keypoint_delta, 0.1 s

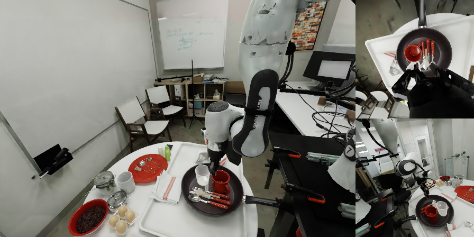R 133 525 508, 6 99 14, -50 15 -85, 45. Camera 712, -4 44 90, 100 8 0

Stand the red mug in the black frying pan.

R509482494507497503509500503
